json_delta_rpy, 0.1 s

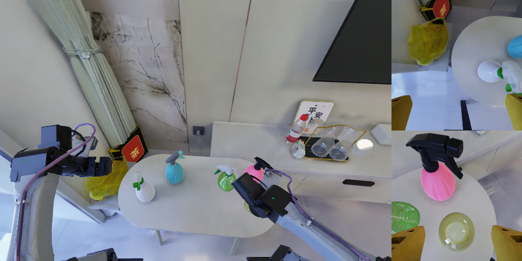R 231 -268 192, 59 -40 -70, -57 -82 -1, 64. L 272 355 311, 47 1 -88, 2 -100 0, 93. Camera -65 -14 867, 67 0 -74, -1 -100 -1

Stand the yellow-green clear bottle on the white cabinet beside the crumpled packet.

{"right": {"position": {"x": 1.2, "y": 1.3, "z": -7.4}, "rotation": {"roll": 0.0, "pitch": 0.2, "yaw": 0.0}, "grip": 0.68}}
